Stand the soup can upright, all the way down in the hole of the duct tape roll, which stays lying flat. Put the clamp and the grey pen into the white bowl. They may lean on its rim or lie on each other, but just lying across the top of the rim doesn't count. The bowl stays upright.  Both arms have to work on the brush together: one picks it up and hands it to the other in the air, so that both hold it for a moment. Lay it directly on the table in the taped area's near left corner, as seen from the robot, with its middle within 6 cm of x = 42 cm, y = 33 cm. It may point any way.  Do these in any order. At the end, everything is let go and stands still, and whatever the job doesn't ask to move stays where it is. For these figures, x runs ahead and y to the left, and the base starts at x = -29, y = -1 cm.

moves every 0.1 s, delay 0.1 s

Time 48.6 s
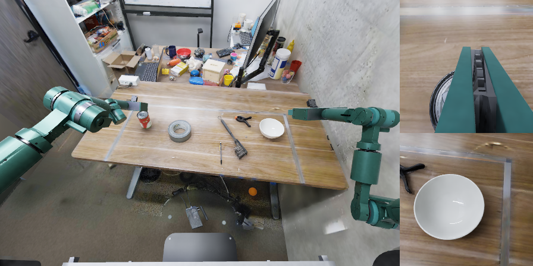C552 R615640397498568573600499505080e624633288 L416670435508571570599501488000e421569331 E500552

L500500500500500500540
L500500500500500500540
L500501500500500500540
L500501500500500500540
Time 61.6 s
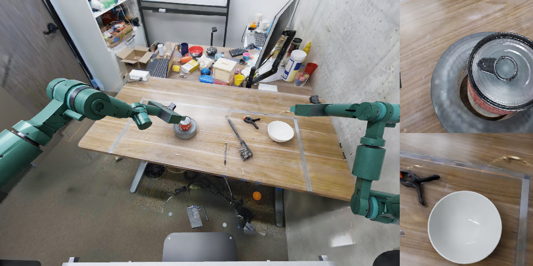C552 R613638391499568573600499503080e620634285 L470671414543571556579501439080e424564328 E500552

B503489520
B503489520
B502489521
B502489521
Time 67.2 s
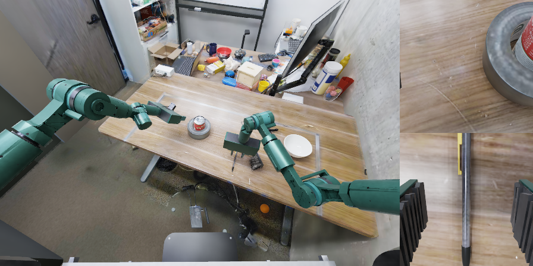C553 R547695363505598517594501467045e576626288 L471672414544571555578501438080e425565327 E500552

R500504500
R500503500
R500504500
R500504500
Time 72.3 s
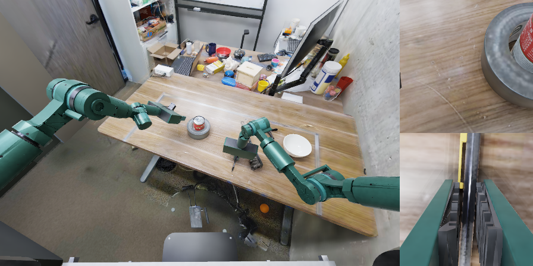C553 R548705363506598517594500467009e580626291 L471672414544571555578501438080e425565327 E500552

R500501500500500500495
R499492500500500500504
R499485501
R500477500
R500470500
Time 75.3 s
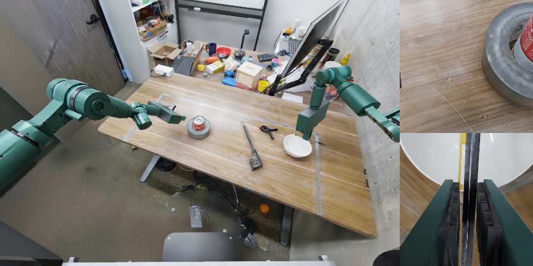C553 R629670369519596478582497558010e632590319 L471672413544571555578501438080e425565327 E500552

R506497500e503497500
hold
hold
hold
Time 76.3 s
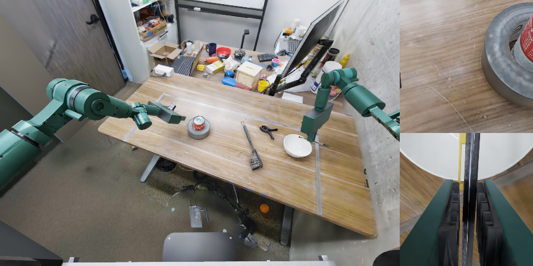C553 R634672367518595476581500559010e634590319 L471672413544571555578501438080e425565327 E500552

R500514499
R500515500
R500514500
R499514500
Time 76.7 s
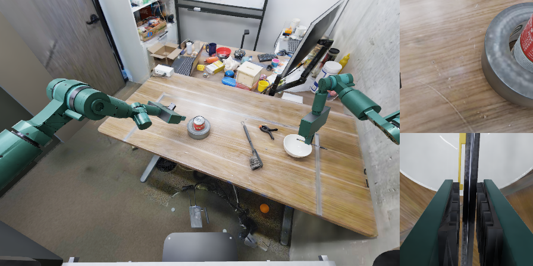C553 R633678367518596477581499559010e633591319 L471672413544571555578501438080e425565327 E500552

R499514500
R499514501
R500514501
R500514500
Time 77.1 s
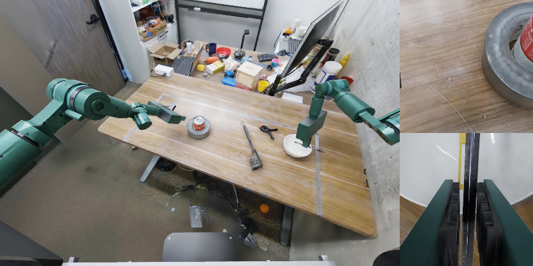C553 R634684367518595476581499559010e630593319 L471672413544571555578501438080e425565327 E500552

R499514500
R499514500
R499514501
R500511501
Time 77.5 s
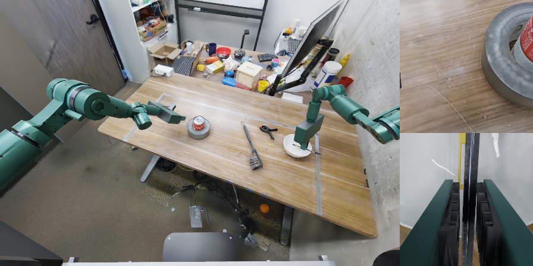C553 R634690367518595476581499559010e626593320 L471672413544571555578501438080e425565327 E500552

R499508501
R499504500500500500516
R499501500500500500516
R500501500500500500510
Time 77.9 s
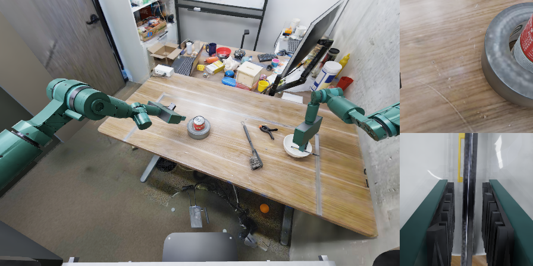C553 R634692367518595476581499559020e622592322 L471672413544571555578501438080e425565327 E500552

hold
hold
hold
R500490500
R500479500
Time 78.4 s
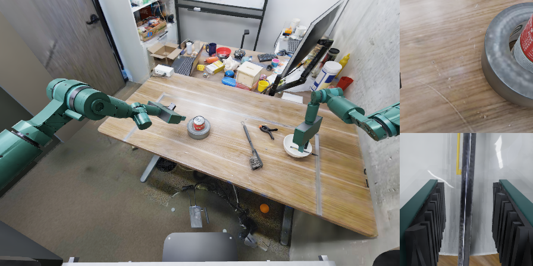C553 R633692367518596476581500559025e623592322 L471672413544571555578501438080e425565327 E500552

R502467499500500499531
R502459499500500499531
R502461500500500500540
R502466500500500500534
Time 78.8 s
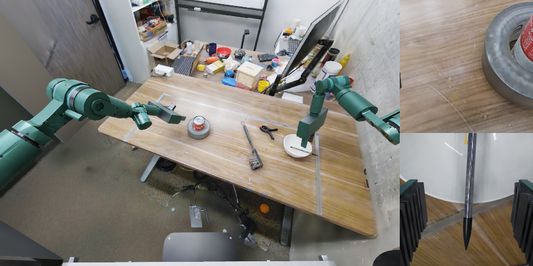C553 R633677367518595476581499559051e632592319 L471672413544571555578501438080e425565327 E500552

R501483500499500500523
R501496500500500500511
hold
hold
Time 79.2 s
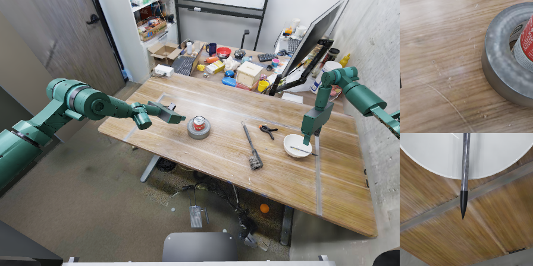C553 R633670367518595476581499559080e635589319 L471672413544571555578501438080e425565327 E500552

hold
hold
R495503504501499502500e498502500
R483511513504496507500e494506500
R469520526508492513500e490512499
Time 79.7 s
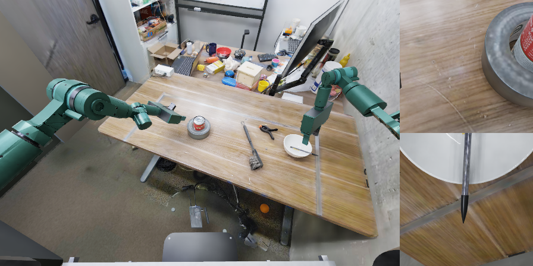C553 R632671369516596478580500560080e635590318 L471672413544571555578501438080e425565327 E500552

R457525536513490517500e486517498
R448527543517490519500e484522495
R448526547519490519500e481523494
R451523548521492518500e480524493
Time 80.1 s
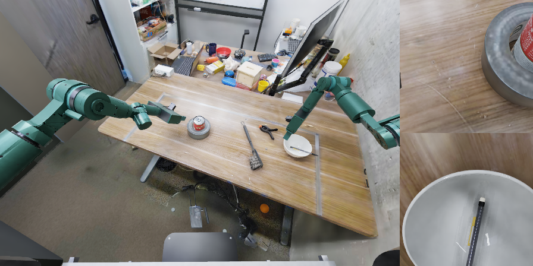C553 R614681386493600501569504573080e629597317 L471672413544571555578501438080e425565327 E500552

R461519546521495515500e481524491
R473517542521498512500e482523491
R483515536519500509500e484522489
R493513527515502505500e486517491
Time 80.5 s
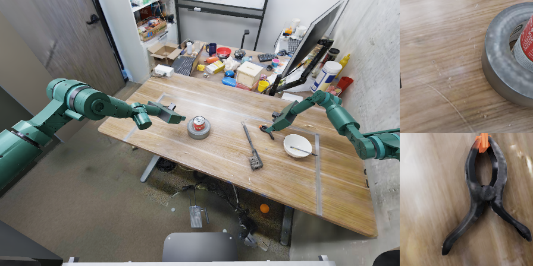C553 R600687404474593528563494577080e622606314 L471672413544571555578501438080e425565327 E500552

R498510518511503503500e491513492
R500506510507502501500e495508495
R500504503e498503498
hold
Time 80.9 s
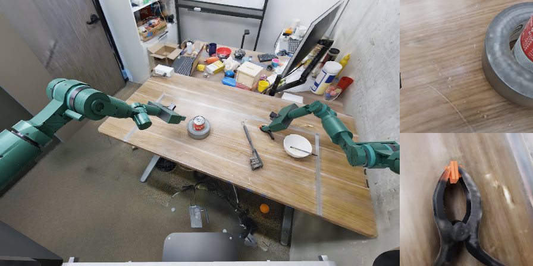C553 R599692412471585543565484574080e618612311 L471672413544571555578501438080e425565327 E500552

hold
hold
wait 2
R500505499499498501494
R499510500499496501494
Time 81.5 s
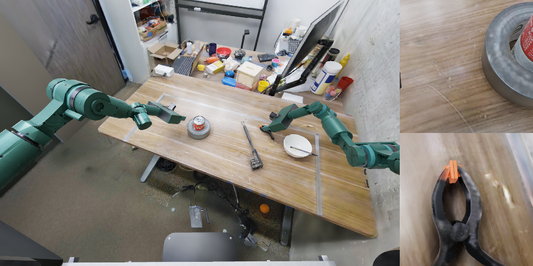C553 R599693412471585544565484574078e618611312 L471672413544571555578501438080e425565327 E500552

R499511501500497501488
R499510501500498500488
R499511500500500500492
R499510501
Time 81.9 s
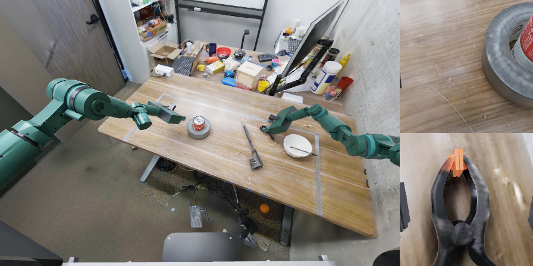C553 R599697412469585542562485577065e616606316 L471672413544571555578501438080e425565327 E500552

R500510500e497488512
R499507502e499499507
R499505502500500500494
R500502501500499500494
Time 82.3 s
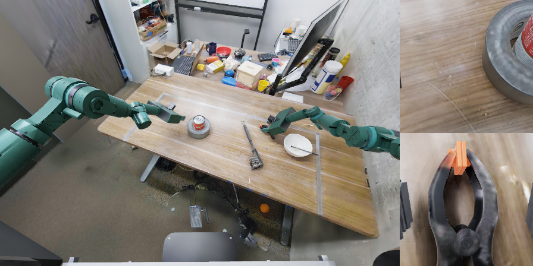C553 R598699412468585542562485577062e615600320 L471671413543571555578501438080e425563328 E500552

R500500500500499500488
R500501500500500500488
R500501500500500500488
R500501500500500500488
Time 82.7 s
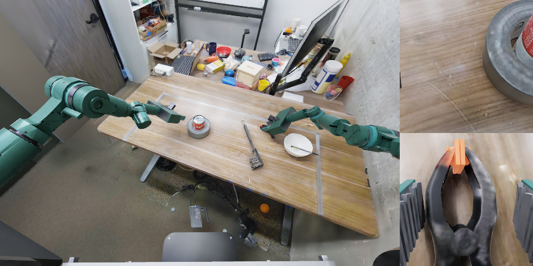C552 R597698415468585542561485578046e614599323 L469670414543571556579501439080e424562328 E500552

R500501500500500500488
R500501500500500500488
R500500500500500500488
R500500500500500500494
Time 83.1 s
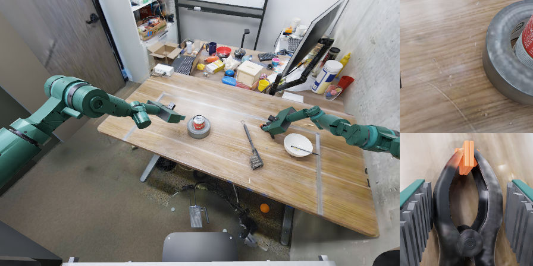C552 R597698416468585542561485578038e614599323 L469670414543571556579501439080e424562328 E500552

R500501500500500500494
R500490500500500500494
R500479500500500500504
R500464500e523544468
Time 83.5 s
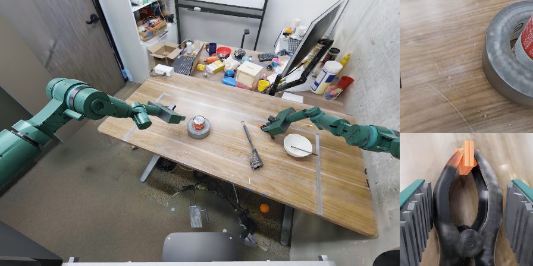C553 R598700412468585542562485577038e615600320 L471672413544571555578500438080e425564327 E500552

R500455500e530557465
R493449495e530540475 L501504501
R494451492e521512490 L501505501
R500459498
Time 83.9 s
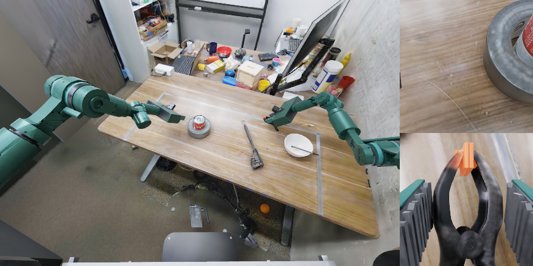C552 R596681415467585542561485578038e622609314 L469670414543571556579501439080e424562328 E500552

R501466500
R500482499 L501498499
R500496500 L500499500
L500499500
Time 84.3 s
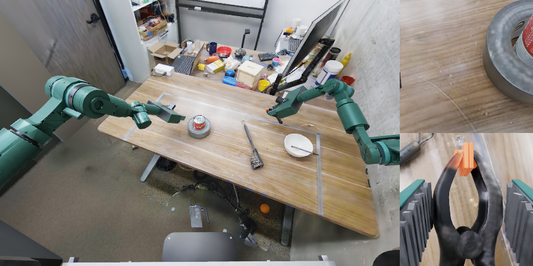C552 R595665416467584542560484578038e626608315 L469670414543571556579501439080e424562327 E500552

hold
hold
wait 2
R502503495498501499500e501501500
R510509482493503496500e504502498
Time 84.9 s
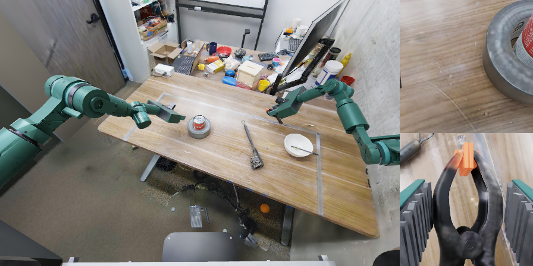C552 R596666415467585541560485578038e626608314 L469670414543571556579501439080e425562327 E500552

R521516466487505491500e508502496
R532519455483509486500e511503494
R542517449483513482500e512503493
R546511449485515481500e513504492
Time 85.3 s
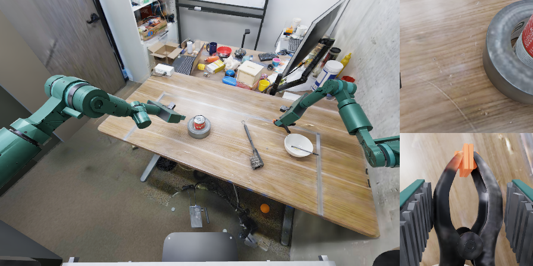C552 R606673399485596525568491573038e630608313 L469670414543571556579501439080e425562327 E500552

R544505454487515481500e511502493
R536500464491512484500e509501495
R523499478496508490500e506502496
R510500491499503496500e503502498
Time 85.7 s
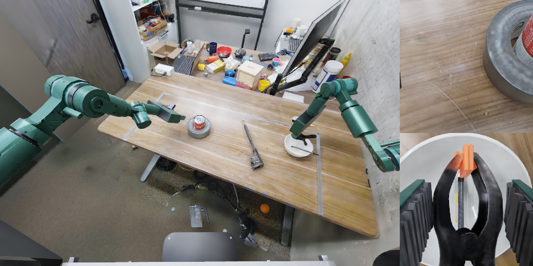C552 R623674382513599509578484560038e634609310 L469670414543571556579501439080e425562327 E500552

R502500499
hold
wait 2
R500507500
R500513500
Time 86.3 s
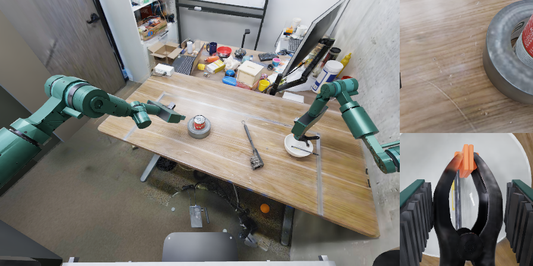C552 R624674381515598509579482559038e634610309 L469670414543571556579501439080e425562327 E500552

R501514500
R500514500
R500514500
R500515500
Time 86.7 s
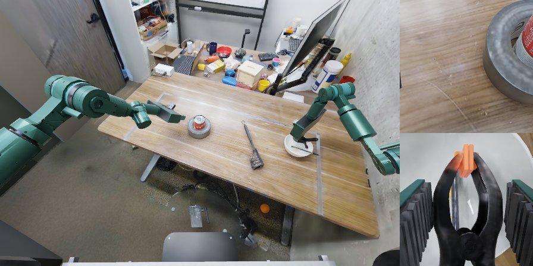C552 R625679381516598509579482559038e634611308 L469670414543571556579501439080e425562327 E500552

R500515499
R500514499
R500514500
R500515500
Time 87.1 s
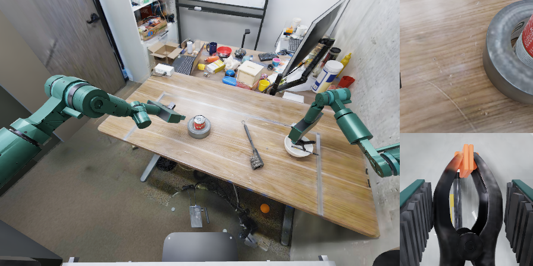C552 R625685381516598509579482559038e633612308 L469670414543571556579501439080e425562327 E500552

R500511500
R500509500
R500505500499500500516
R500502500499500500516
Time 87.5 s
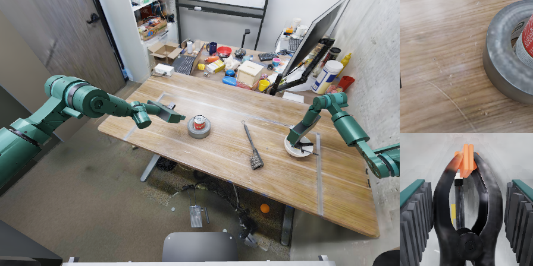C552 R625690381516598509579482559041e631613307 L469669414543571556579501439080e425562327 E500552

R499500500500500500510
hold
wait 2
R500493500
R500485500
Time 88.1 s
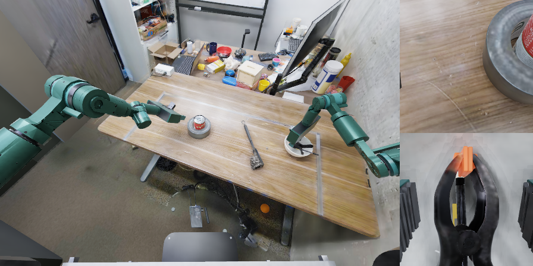C552 R625690381516598508579483559054e631613308 L469669414543571556579501439080e425562327 E500552

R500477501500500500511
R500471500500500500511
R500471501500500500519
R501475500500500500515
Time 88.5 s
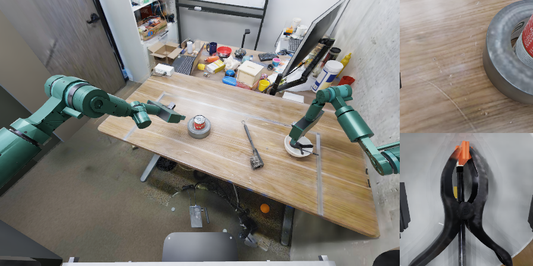C552 R624680380516598507578483560068e633611309 L469670414543571556579501439080e425562327 E500552

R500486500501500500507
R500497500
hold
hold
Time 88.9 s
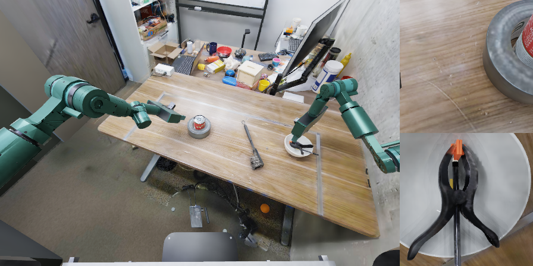C552 R625675381516598508578482560079e633610310 L469670414543571556579501439080e425562328 E500552

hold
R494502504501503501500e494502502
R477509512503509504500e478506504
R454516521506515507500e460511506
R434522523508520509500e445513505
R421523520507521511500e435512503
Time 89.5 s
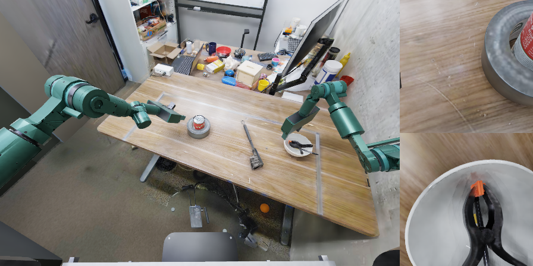C552 R616678386512599512586484548079e626612311 L469670414543571556579501439080e425562327 E500552

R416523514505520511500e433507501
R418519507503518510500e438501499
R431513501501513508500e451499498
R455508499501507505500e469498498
